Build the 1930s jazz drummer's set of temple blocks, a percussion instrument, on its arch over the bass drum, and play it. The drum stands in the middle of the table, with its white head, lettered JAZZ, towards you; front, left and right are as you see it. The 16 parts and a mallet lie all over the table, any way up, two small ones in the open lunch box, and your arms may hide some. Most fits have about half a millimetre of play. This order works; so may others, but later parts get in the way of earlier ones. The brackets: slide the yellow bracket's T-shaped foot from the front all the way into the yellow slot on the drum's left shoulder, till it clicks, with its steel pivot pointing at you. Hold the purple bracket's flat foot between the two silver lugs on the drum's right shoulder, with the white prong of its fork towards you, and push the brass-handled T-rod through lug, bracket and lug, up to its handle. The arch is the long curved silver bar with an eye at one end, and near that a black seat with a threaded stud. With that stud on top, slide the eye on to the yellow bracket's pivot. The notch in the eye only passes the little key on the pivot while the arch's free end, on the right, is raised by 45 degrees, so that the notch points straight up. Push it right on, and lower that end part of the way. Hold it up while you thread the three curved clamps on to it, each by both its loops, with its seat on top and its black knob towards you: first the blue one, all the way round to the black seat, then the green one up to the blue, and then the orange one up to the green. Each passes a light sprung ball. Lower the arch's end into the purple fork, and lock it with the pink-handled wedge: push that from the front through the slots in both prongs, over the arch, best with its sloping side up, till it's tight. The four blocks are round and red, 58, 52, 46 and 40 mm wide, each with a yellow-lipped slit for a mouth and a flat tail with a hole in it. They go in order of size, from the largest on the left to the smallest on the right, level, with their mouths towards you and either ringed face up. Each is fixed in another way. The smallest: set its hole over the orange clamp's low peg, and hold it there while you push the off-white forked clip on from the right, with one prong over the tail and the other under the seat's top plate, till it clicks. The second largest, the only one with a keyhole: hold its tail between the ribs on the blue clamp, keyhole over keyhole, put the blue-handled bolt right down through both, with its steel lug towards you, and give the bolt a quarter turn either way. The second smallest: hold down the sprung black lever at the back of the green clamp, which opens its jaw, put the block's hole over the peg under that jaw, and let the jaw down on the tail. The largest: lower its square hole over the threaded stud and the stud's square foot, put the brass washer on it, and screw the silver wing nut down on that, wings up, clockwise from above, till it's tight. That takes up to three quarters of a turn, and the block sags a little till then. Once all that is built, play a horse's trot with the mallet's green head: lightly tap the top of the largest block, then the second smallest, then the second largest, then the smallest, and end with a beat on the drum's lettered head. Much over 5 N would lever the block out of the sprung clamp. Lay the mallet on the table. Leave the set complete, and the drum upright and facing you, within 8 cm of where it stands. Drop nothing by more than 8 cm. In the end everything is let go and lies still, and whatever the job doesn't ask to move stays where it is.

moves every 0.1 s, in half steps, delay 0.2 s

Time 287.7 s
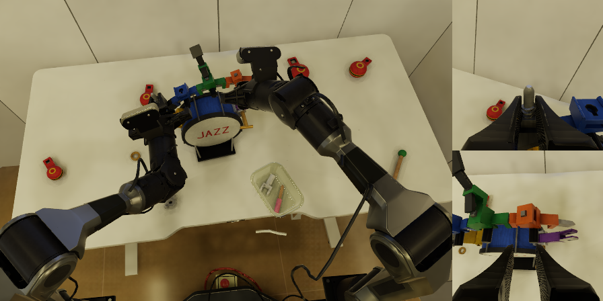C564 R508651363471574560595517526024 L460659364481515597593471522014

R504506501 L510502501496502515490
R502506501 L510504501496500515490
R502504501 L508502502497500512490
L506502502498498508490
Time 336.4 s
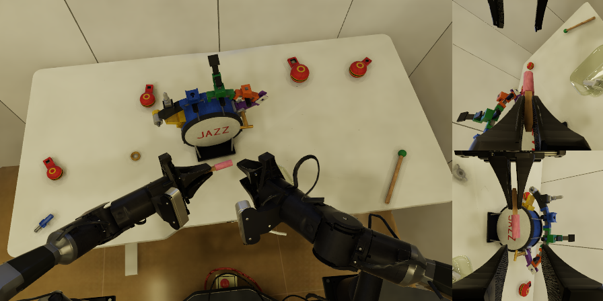C564 R509647314446551566484416552036 L493658320583518553521578441007

R504526509469484493500 L524508496468504480493
R495530503466480496500 L524508495469504478493
R492528500474482497500 L521504493478504483494
R490528497475482499500 L519500493485504487493
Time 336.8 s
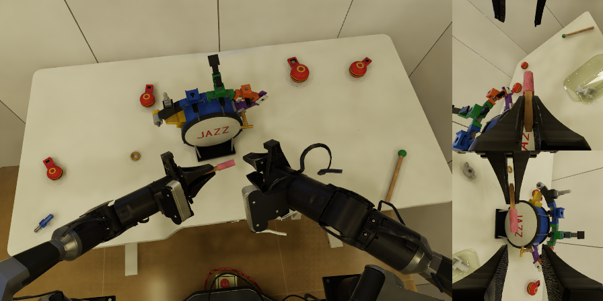C564 R511648316444561556480425563036 L494660321584519551528566430007

R492528500473482499500 L516500494486504490493
R492526498475482499500 L516498496488504490493
R491524495477484500500 L514498496494504492493
R493524496479486500500 L512498493497504495493
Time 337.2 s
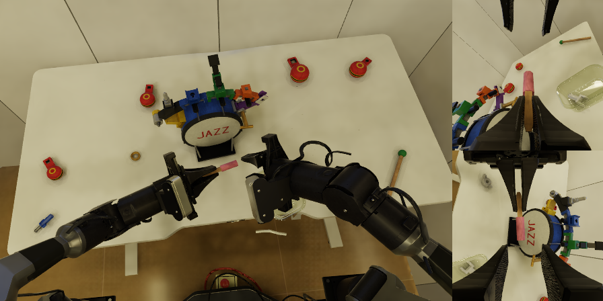C564 R510651316439567542475433569036 L495661321585519550531558425007

R494520498484490499500 L510498493
R496516499490494499500 L510498495
R497512497492496498500 L510498495
R497512497495498496500 L510498495
